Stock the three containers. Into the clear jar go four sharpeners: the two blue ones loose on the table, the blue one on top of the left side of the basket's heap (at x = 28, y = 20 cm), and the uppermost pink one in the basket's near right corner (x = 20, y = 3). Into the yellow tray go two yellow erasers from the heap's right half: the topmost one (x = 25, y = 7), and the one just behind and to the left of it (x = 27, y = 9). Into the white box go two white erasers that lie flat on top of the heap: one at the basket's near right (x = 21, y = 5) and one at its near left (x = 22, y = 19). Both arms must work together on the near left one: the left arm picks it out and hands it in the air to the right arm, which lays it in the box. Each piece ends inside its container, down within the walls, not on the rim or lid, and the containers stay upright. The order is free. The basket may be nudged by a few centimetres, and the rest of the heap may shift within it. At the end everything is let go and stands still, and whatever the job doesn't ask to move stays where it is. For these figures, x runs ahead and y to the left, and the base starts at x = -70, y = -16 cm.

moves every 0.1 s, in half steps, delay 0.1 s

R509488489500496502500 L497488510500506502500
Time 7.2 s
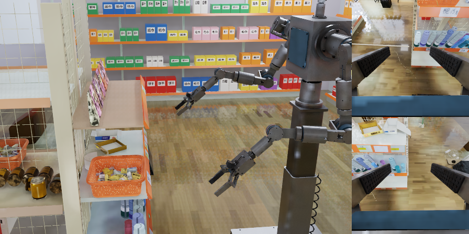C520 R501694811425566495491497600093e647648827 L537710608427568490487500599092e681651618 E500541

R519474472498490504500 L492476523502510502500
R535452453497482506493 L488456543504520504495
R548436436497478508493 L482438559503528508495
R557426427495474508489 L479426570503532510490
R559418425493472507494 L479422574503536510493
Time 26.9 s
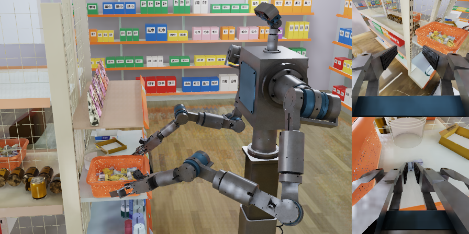C520 R439714682424565504505500600015e580672704 L447681561433550555564500577063e577649478 E500541

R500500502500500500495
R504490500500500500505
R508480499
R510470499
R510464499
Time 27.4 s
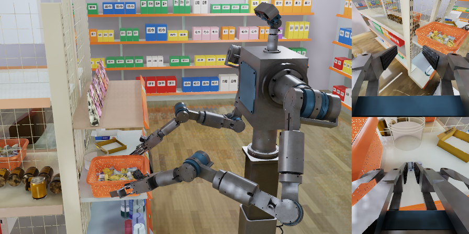C520 R440709682424565504505500600015e580672704 L447681561433550555564500577063e577649478 E500541

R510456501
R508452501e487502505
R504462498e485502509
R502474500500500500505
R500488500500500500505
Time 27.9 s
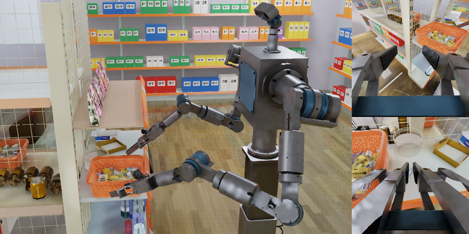C520 R442699682424565504505500600010e578672704 L447681561433550555564500577063e577649478 E500541

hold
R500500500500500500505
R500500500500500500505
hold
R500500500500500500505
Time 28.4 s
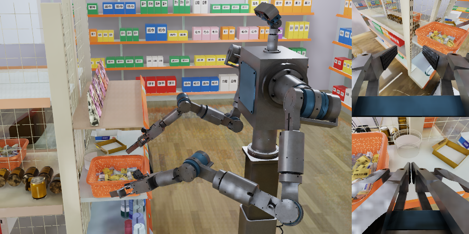C520 R442698682424565504505500600001e578672704 L447681561433550555564500577063e577649478 E500541

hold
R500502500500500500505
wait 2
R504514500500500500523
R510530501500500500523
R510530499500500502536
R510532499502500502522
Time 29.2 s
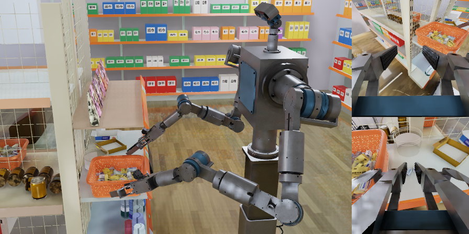C520 R443702681423564503505501600029e579672704 L447681561433550555564500577063e577649478 E500541

R506518501502500500512
R502506500
hold
hold
R496506500494504495500
R492510499491510491500
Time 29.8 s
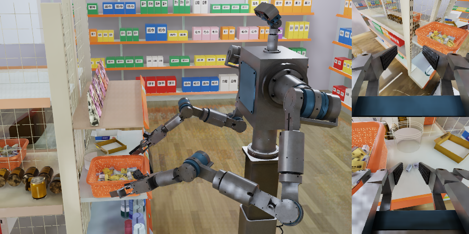C520 R444705682424565504506501600041e580672703 L447681561433550555564500577063e577649478 E500541

R488512497487516487495
R487514493485518485495
R487514493485518485490e445488483
R489514493485516487490e446490495
R486516497491510491490
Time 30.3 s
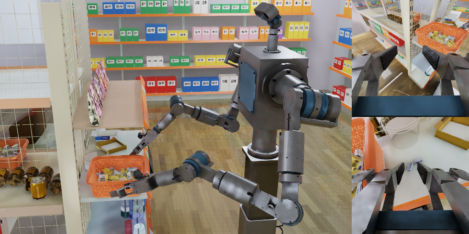C520 R441709680434575506523512597028e571670698 L447681561433550555564500577063e577649478 E500541

R488522499496504496495
R490522499
R492524499e492506521
R496512502e494506522
R498504504
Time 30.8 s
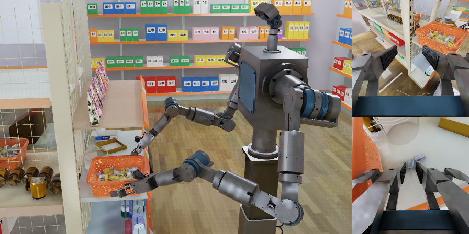C520 R439714680436577506525513596024e566669699 L446681561433550555564500577063e577649478 E500541

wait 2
R498500500
R496498502502502502500
R498498500502502502495
R500500500500500500495
R500500500500500500490
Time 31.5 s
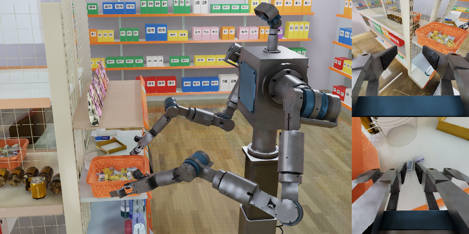C520 R439714681436576507526513596019e566669700 L446681561433550555564500577063e577649478 E500541

R500500500500500500490
R500500498500500500492
R500500500500500500494
R500502500500500500495
R500502500500500500495
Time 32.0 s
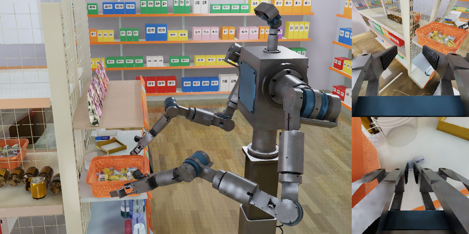C520 R439714681436576507526513596012e566669700 L446681561433550555564500577063e577649478 E500541

R504490498500500500505
R508480499
R512472499e491502511
R512464499e487502513
R508456499
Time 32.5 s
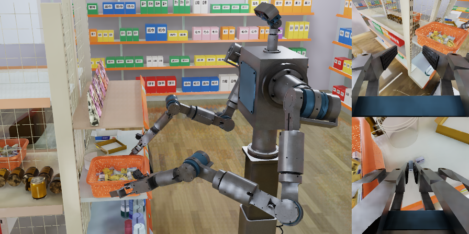C520 R441708680436576507525513596011e565669700 L446681561433550555564500577063e577649478 E500541

R506452499
R504462498
R504476498
R502488500e489500509
Re491502511
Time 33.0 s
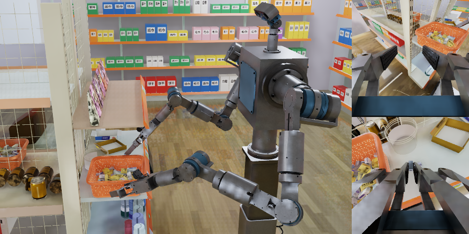C520 R442699680436576507525513596011e563668700 L446681561433550555564500577063e577649478 E500541

hold
hold
hold
R492498501500492502500
R482494502501486506500
R465490507503476512500
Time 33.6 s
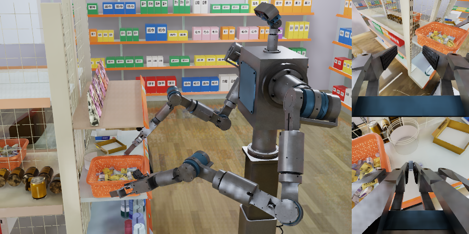C520 R440698680434575504520513597011e562669706 L446681561433550555564500577063e577649478 E500541

R453484508504464516500
R447482511506460521500
R439480512506456523500
R439480512506454523500
R438478514504456522500
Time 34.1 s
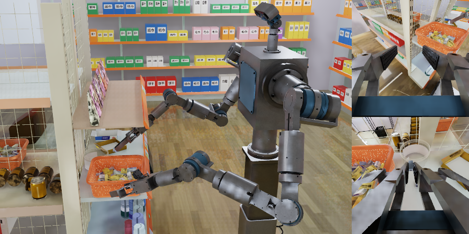C520 R426693681424562478478507597011e560669725 L446681561433550555564500577063e577649478 E500541

R447486511502460520500
R455494506502466518500
R450514495501482510500
R441530486
R446538475
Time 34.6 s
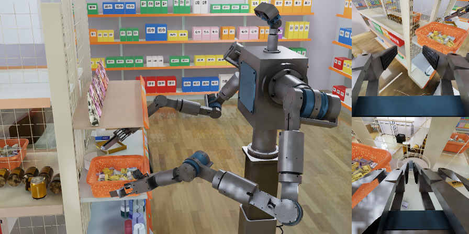C520 R411695682424553462455500589011e553665738 L446681562433550555564500577063e576649478 E500541

R452540476500498498500
R464534479502498496500
R473526486502500496500
R479518486500500496500
R483516490
